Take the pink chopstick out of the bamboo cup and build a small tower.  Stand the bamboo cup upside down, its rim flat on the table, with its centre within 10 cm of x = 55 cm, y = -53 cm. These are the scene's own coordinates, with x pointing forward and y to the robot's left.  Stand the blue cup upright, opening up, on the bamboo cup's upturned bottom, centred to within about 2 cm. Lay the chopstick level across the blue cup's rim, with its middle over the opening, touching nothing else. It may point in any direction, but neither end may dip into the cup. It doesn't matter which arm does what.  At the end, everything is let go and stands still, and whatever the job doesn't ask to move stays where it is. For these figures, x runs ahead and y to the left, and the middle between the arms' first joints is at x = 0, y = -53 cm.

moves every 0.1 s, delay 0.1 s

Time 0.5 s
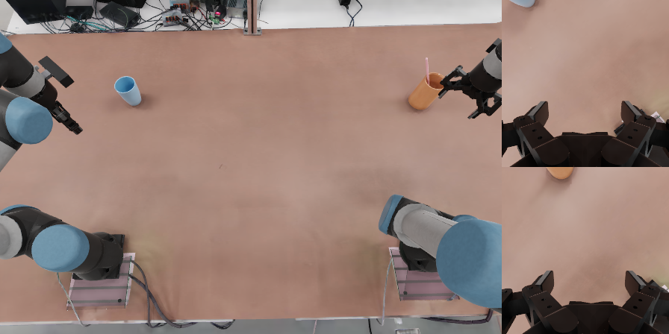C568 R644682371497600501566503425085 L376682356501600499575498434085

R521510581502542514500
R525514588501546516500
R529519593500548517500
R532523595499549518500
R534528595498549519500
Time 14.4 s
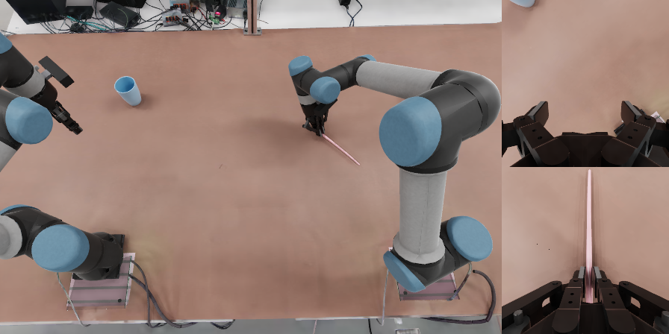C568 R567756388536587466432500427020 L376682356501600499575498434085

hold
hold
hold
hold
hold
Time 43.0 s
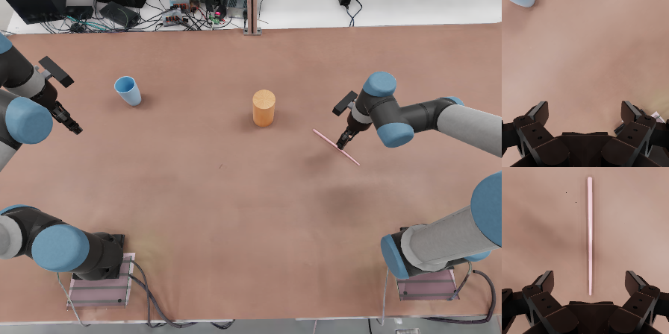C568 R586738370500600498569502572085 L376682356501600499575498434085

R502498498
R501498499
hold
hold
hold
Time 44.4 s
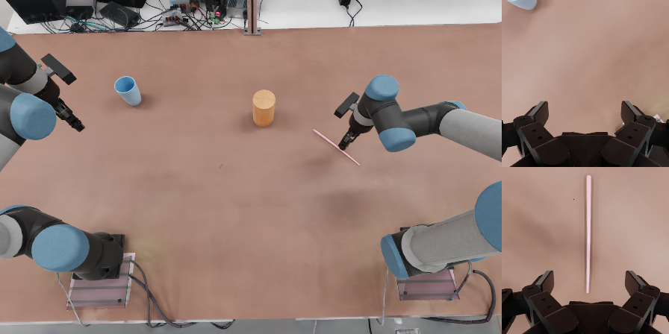C568 R587738370500600500568500573085 L377683362501600499576499435085

L517536619504487498500
L513532598503489499500
L510544608504488498500
L506557613504488498500
L503548591503490499500
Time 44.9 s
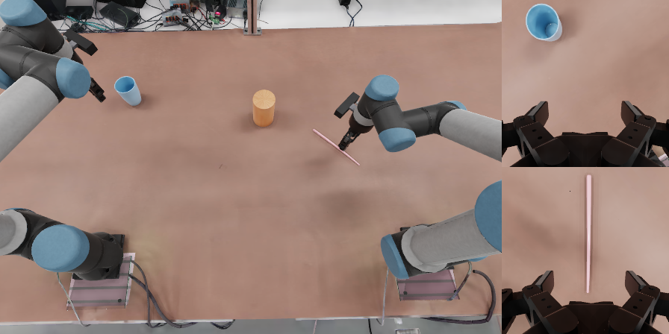C568 R587738370500600500568500573085 L381694393502600503583499445085

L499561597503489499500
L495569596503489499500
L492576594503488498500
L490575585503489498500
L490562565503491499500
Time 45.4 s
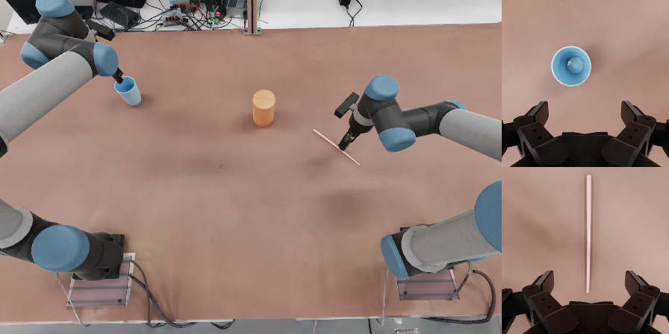C568 R587738370500600500568500573085 L381713422503600506589500455085

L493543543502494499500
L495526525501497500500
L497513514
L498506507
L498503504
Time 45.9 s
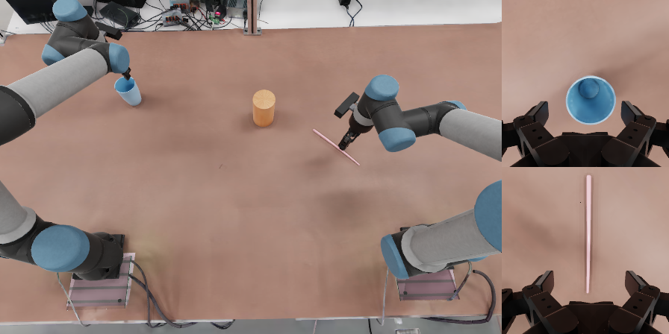C568 R587738370500600500568500573085 L379724432503600507591500459085

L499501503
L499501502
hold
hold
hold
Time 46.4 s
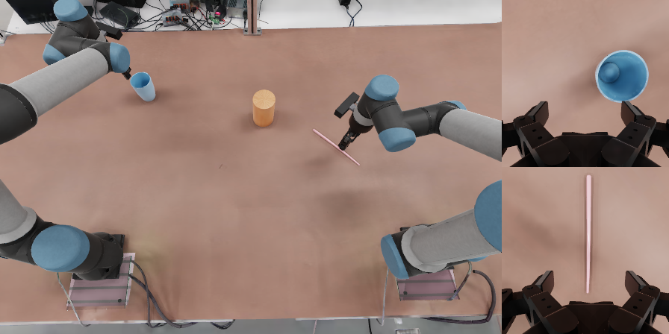C568 R587738370500600500568500573085 L379724433503600507591500459085

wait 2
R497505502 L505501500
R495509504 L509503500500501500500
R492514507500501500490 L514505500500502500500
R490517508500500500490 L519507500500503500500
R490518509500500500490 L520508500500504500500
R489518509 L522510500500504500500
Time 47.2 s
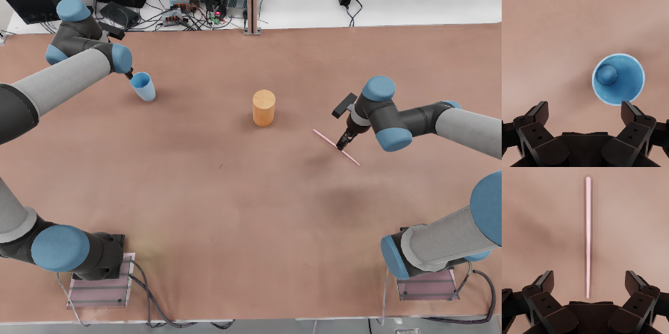C568 R585741371500600499569501573079 L382725434503600508591500458085

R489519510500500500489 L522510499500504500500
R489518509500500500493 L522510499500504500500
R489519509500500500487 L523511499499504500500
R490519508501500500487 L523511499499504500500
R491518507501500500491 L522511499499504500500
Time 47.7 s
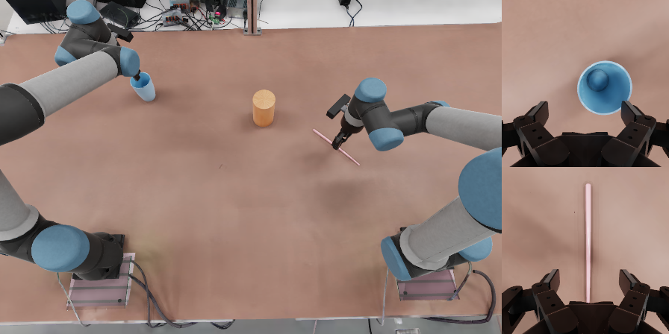C568 R582747374500600499569501573068 L388727434504600508589500454085

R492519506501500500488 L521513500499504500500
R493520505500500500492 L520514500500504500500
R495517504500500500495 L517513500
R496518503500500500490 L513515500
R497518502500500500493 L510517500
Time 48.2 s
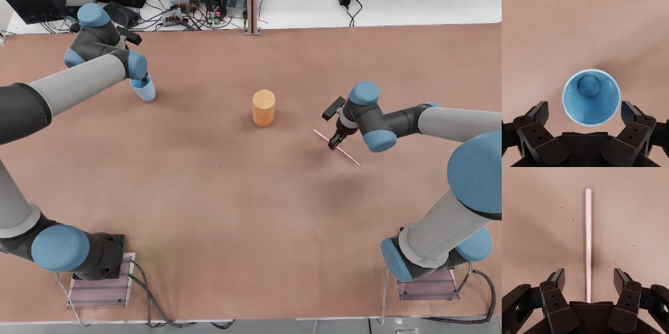C568 R581752376500600500569500572056 L393731435504600508587500451085

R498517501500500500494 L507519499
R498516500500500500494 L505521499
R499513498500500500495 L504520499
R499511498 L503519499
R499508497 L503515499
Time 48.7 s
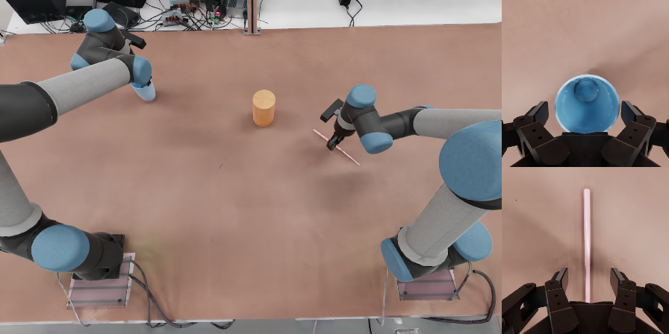C568 R580756377500600500569500572050 L394736435504600508587500451085

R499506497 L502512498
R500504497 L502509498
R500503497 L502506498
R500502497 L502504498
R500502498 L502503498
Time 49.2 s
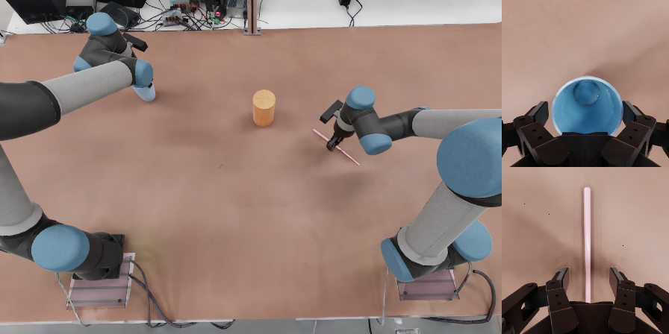C568 R580757376500600500569500572049 L394738435504600508587500451085

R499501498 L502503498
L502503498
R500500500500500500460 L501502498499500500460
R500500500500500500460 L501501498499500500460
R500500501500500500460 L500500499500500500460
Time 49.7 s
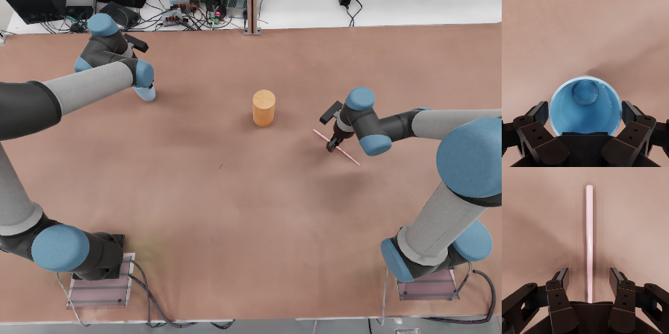C568 R580758376500600500569500572049 L395739435504600508587500451085

hold
R500499501500500500460 L500499500500500500460
R500499501500500500473 L500499500500500500460
R500499501500500500487 L500499500500500500460
R500499501500500500491
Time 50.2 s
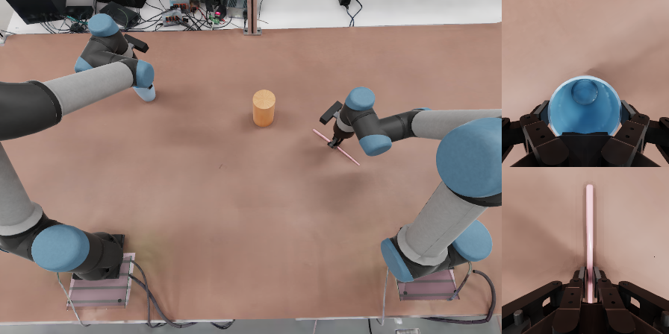C568 R580758376500600500569500572006 L395739435504600507587500451076

R500499501500500500494
R500499501500500500494
R500499501500500500494
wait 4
R500495500 L500494500
R500490500 L500489500
R500484500 L500483500
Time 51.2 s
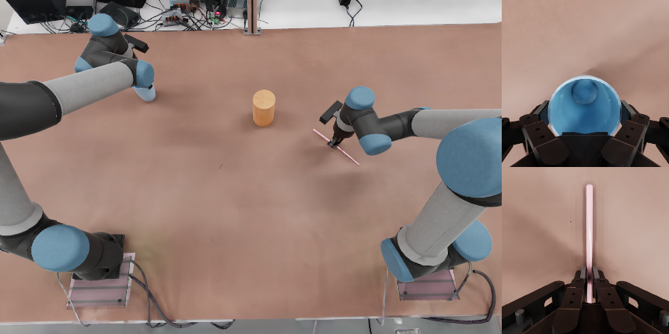C568 R580757376500600499569500572005 L395739434504600507587500451076

R500480500 L500478501
R500479500 L500476502
R500478500 L500474503
R500477500 L501473503
R500478500 L501474503
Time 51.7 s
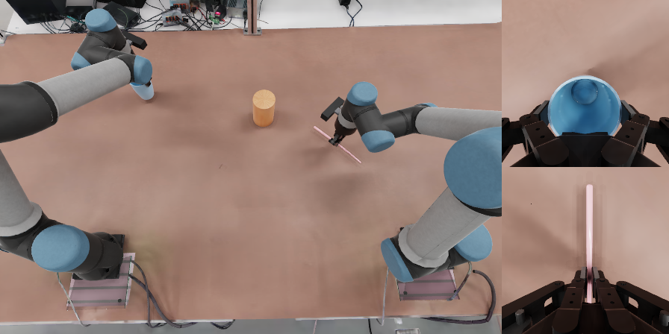C568 R580751376500600499569500572005 L395734434504600506587500451076

R500483500 L500479503
R500489500 L500485503
R500494500 L500489503
R500497500 L500492503
L500494503
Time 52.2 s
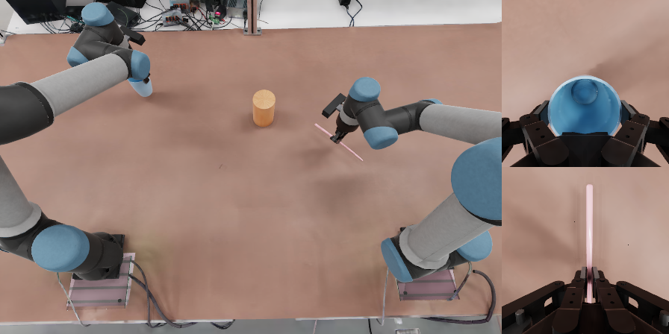C568 R580748376500600499569500572005 L395730434504600506587500451076

L500494503
L500495502
L500496502
L500498501
hold
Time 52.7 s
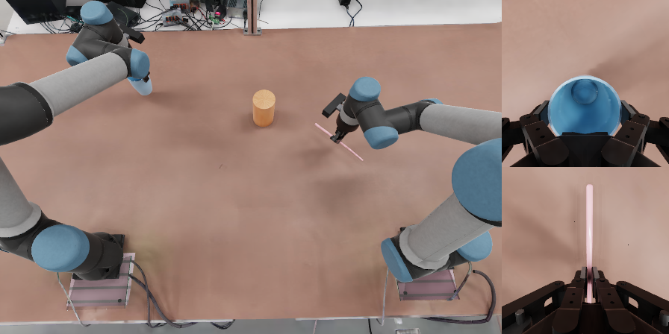C568 R580747376500600500569500572005 L395728435504600507587500451076

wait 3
L512498501500502500490
L546490503500508500490
L596477503500517500490
L653463495499526500490
L636468494499523500490
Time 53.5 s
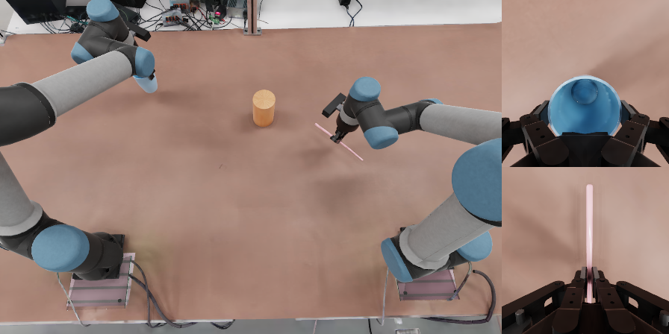C568 R580747376500600500569500572005 L409724436505600508583500444076

L604477492499518500490
L630470478499522500490
L600478480499517500490
L644466460499525500490
L615473464499520501490
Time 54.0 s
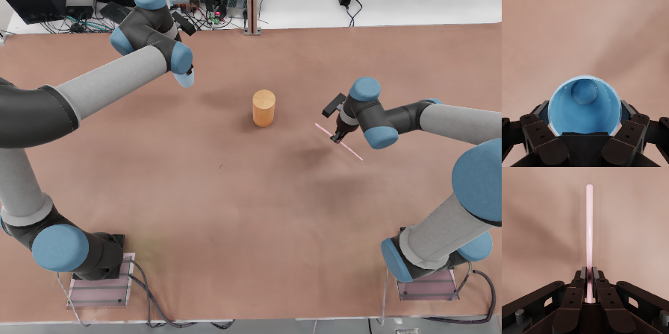C568 R580747376500600500569500572005 L442715433507600506570500428076

L645464443499526501490
L611473452499520501490
L627467435500524501490
L594477448500518500490
L597475440500519500490
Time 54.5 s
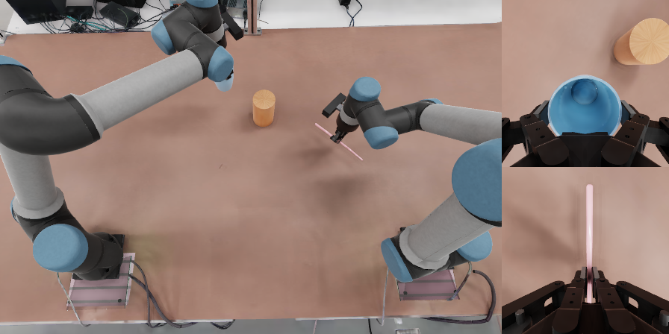C568 R580747376500600500569500572005 L484704418508600505549500413076

L580480446499516501490
L559486459499512501490
L538492472499508501490
L521498483499504501490
L511501491
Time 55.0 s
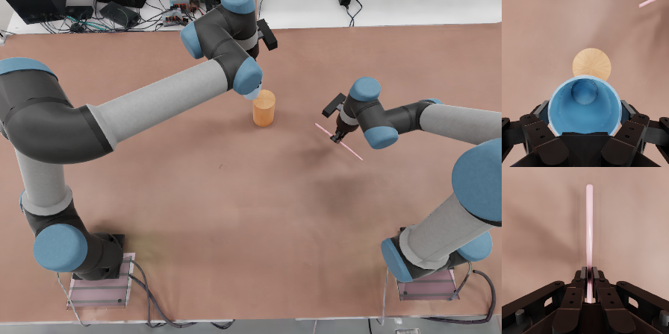C568 R580747376500600500569500572005 L502698406508600503538500407076

L506503495
L504504497
L502504498
L501503498
L500502499
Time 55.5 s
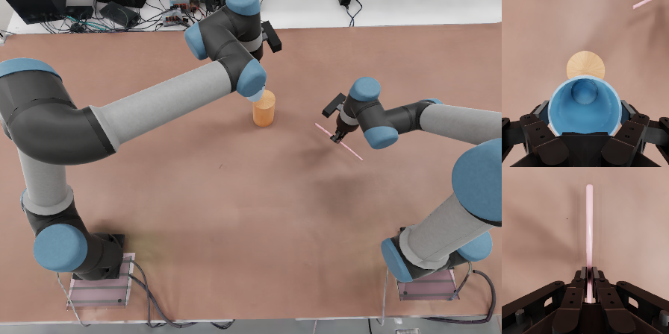C568 R580747376500600500569500572005 L504698404508600503537500407076

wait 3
L504502502
L509504504
L514506506
L518507507
L519507508
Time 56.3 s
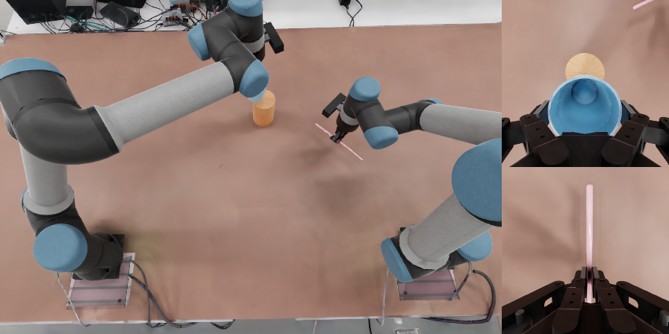C568 R580747376500600500569500572005 L506700405508600503537500407076

L520509508
L519511507
L516509506
L512510504
L508511503
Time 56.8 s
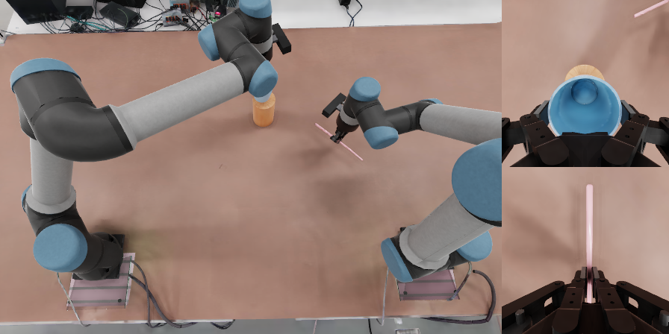C568 R580747376500600500569500572005 L511703407507600502537499407076

L505510502
L503510502
L502508501
L501506501
L500505500
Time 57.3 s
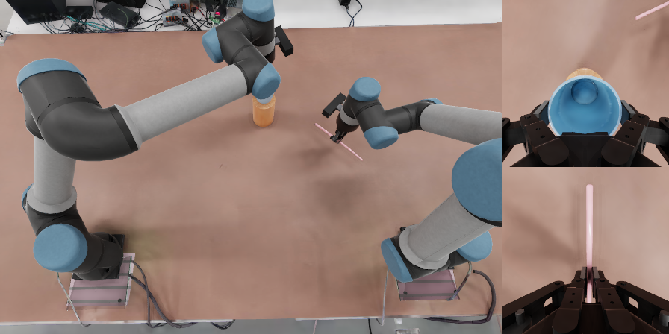C568 R580747376500600500569500572005 L513705408508600503537500407076

L500503500
L500502500501501500514
L500502500501501500509
L500501500500501500509
L500500500500500500509
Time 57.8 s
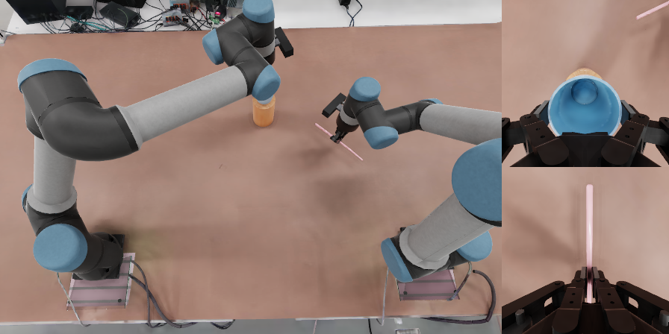C568 R580747376500600500569500572005 L513706408508600503537500407076

L500499500500500500509
hold
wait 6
L500494500
L499489500
L499483500
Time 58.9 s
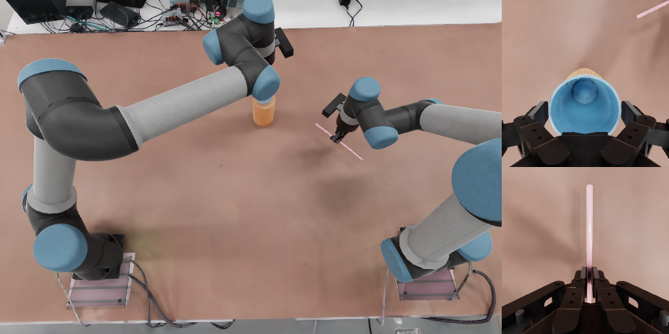C568 R580747376500600500569500572005 L513706407508600503537500407085

L498478500
L498476500
L498475500
L498474500
L498475500
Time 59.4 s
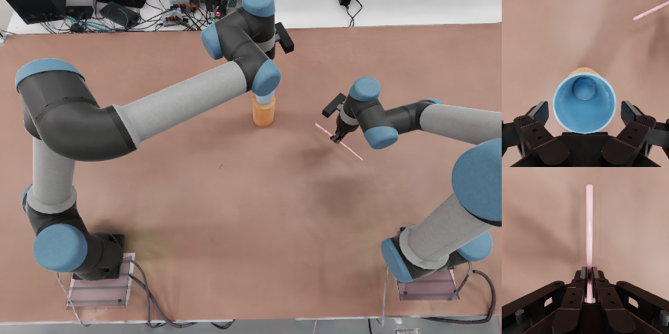C568 R580747376500600500569500572005 L512700407507600503537500407085

L498480500
L498486500
L498491500
L499494501
L499495501
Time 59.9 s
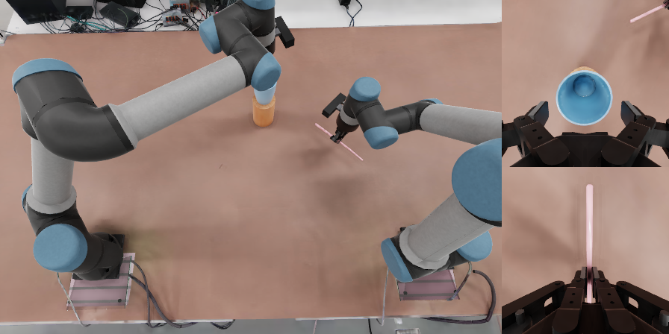C568 R580747376500600500569500572005 L512697407507600503537500407085

L499496501
L499497501
L499498501
hold
hold
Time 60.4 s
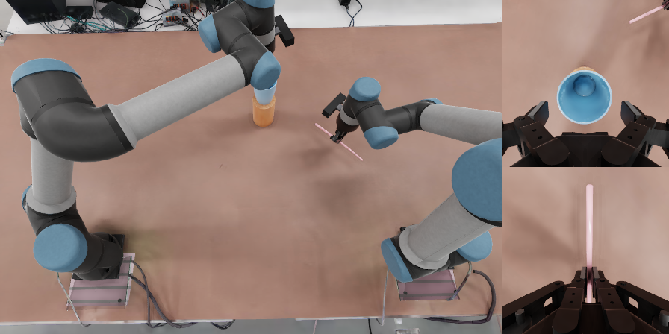C568 R580747376500600500569500572005 L512695407508600503537500407085

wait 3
L492498500
L471491500500496500500
L439482499500493500500
L403475496500488500500
L371471489500484500500
L391478489500487500500
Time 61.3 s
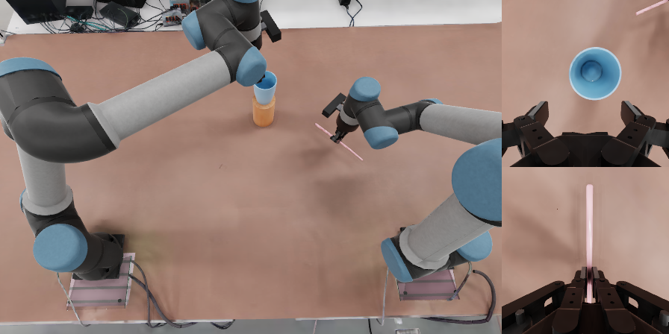C568 R580747376500600500569500572005 L496690407508600504543500410085

L377481480500485500500
L372487471500484500500
L398492475500487500500
L395497469500487501500
L405501468500488501500
